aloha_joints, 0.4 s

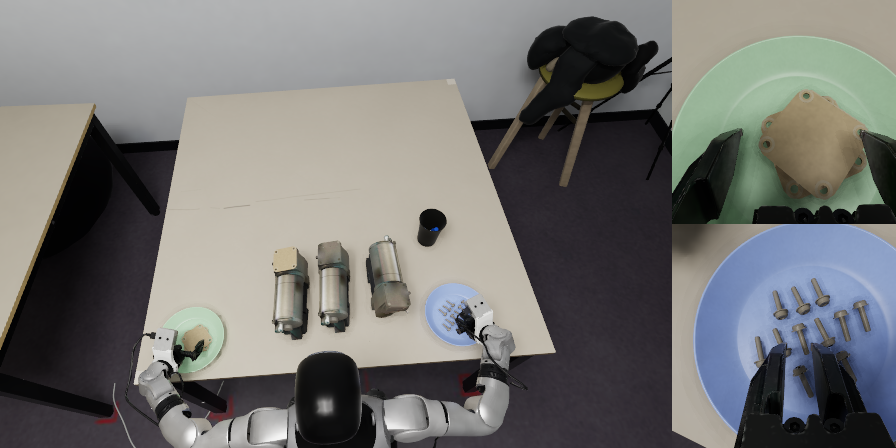R joints -2 -67 -14 20 32 28 56, 257 -363 50, 60 25 -76, 38 -93 -1, 16. L joints -1 72 13 39 -42 11 -56, 263 403 41, 75 -21 -62, -26 -97 2, 81. Camera -86 -8 1174, 52 -2 -85, -7 -100 -2
[-0.010, 1.255, 0.224, 0.682, -0.730, 0.196, -0.969, 0.99, -0.035, -1.171, -0.240, 0.349, 0.559, 0.496, 0.986, 0.19]

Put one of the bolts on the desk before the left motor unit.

[-0.010, 1.255, 0.224, 0.682, -0.730, 0.196, -0.969, 1.00, -0.242, -1.125, -0.072, 0.534, 0.467, 0.407, 1.039, 0.21]
